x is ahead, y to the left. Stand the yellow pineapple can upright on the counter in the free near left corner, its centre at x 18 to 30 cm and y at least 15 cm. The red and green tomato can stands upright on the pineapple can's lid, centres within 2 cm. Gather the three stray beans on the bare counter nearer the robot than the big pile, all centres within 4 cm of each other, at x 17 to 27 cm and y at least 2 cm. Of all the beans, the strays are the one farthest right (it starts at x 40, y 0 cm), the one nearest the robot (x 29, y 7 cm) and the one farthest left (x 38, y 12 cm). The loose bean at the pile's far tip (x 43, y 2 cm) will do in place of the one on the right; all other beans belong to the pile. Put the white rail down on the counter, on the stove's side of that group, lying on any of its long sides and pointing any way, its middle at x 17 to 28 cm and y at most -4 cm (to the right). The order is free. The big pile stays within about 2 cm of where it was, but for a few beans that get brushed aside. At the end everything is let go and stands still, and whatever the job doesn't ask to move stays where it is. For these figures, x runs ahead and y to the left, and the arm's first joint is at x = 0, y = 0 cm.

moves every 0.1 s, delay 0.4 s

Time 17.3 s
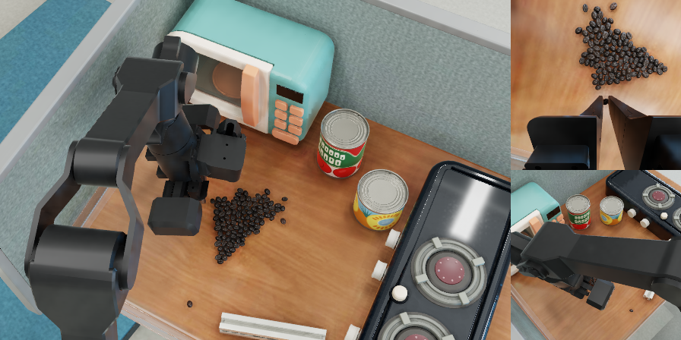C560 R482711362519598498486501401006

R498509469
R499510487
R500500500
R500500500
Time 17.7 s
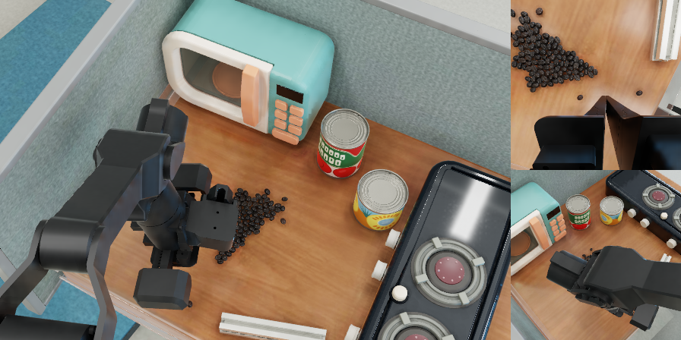C560 R480711339519598498486501401000

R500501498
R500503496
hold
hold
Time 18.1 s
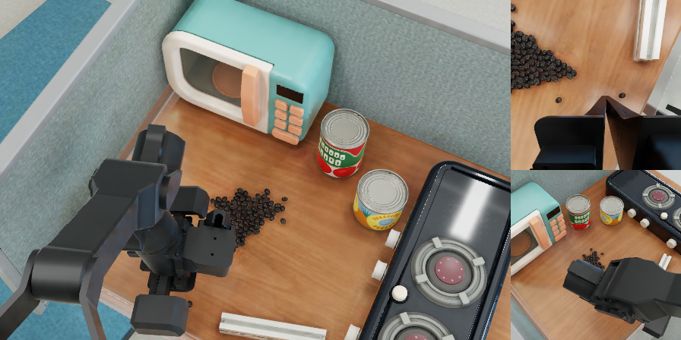C560 R480713334519598499486502401000

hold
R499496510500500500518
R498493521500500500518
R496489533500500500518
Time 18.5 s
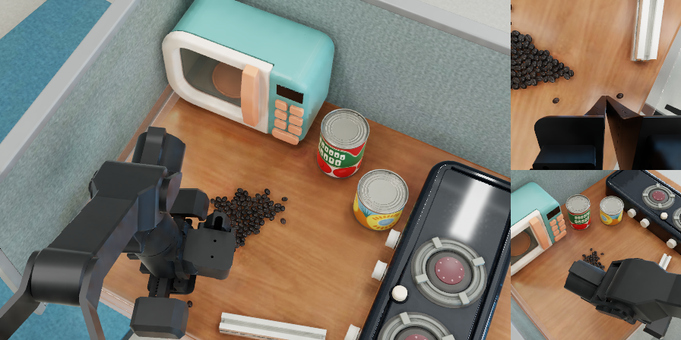C560 R480714333519598499486501401000

R496487540
R497497531
R498508519
R499509507
R500502503
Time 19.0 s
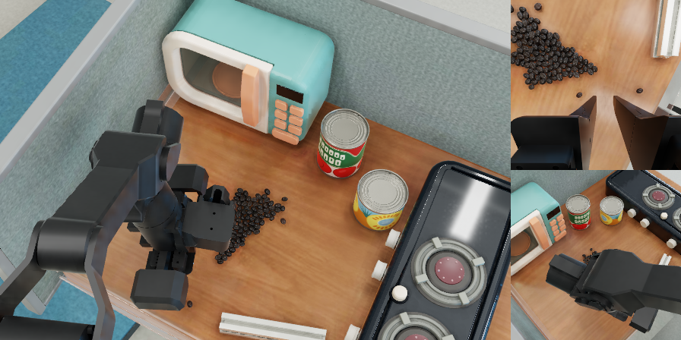C560 R479711343519598499487501401020

hold
hold
R501501499
R502503499
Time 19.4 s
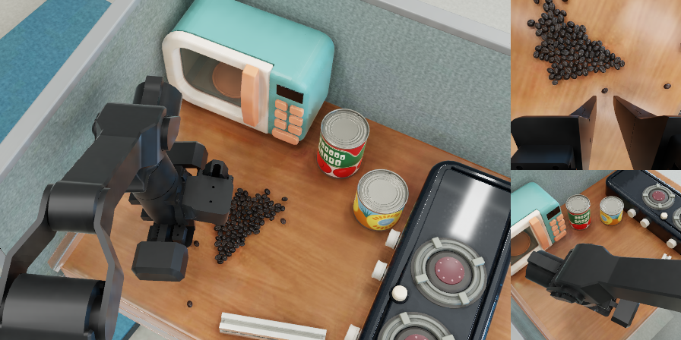C560 R479712350519598498487501401020

R503504499
R504503499
R504503499
R503504499
R503504500
R503504499
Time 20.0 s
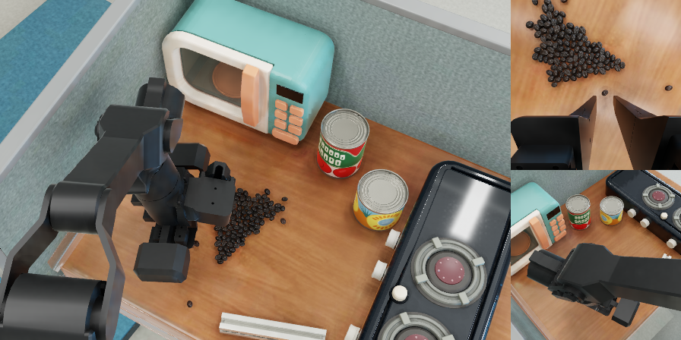C560 R480713350519598499486501401020

R503504499
R501503499
R500503500
R500503500
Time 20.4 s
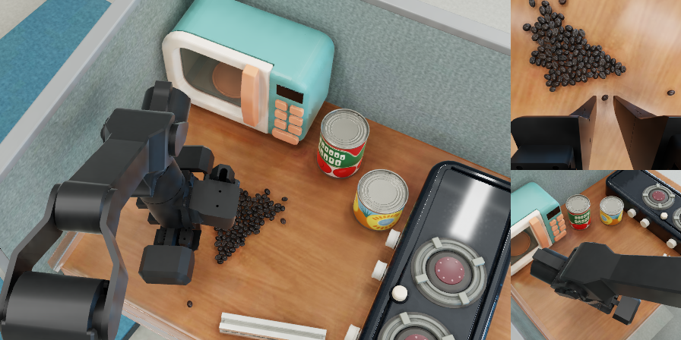C560 R481714350519598499486501401020

R500504499
R500504499
R500504499
R500500500
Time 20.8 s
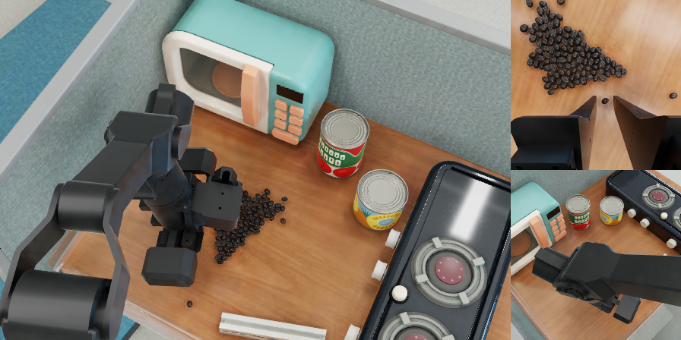C560 R482715350519598499486501401020

R500500500
hold
hold
hold
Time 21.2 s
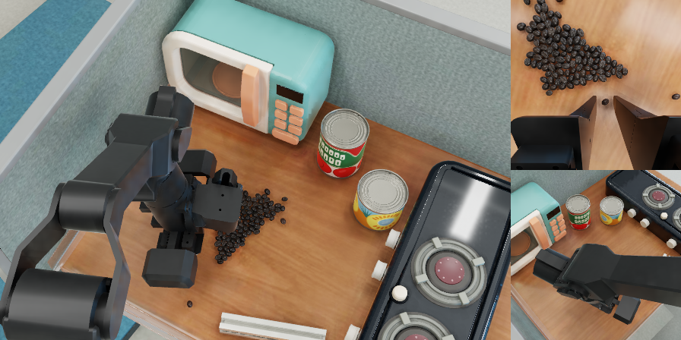C560 R482716350519598499486501401020

hold
R500500500500500500480
R500500500500500500480
R499496500501500500492
R499497500501499500495
R500499500500500500495
R500500499500500500495
R500496500
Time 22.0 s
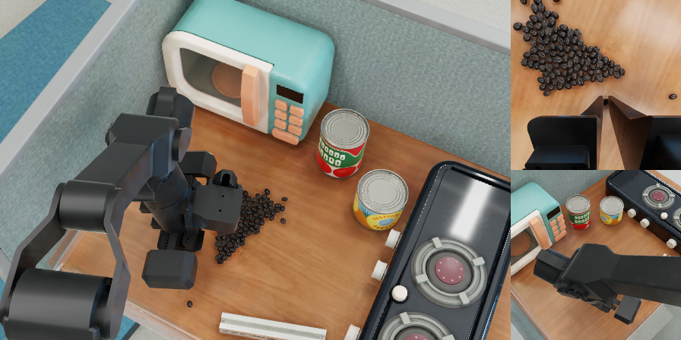C560 R482716349519598498486500401006

R500492500
R500487500
R500485500
R500490500
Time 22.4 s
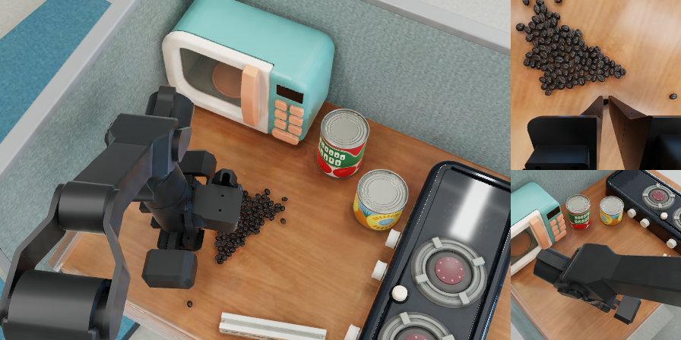C560 R482716349519598498486501401006

R500496500
hold
hold
R499500491
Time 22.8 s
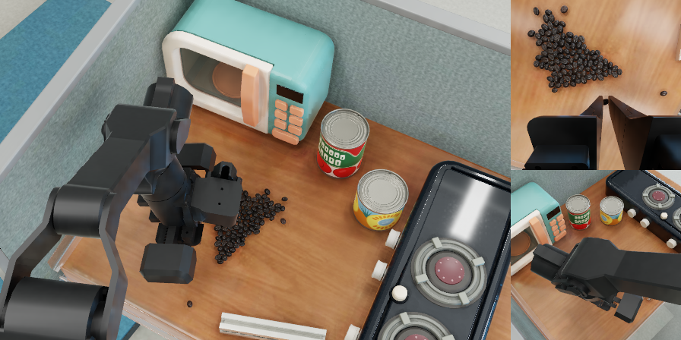C560 R482711349519598498486501401006

R499500482
R498501469
R497501462
R497507469
R499511481
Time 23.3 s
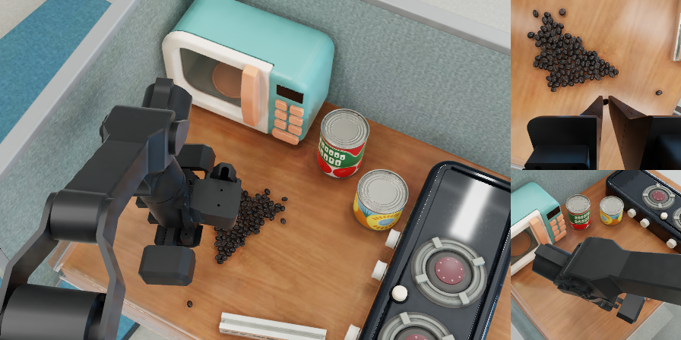C560 R481711347519598499486501401006

R500511493
R500510498
R500506500499499500514
R500503500499499500511
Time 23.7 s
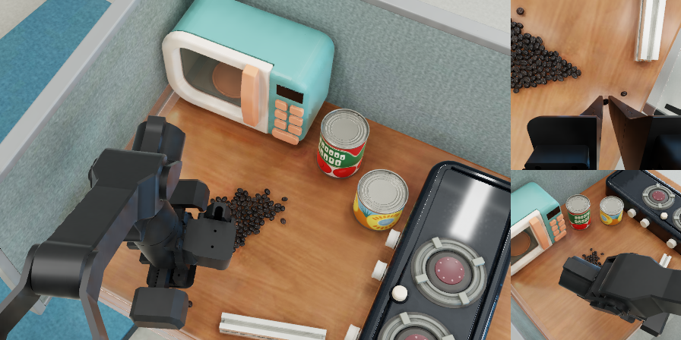C560 R480712335519598499486501401006

R500500501500500500510
R500500500500500500495
R500500500500500500505
hold
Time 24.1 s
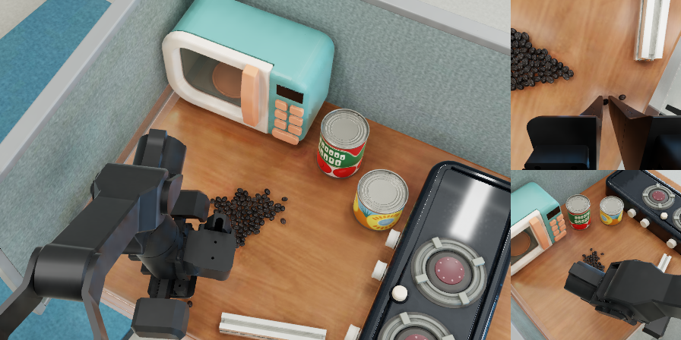C560 R480715333519598498487501401014

hold
R502489501
R504478503
R518481517
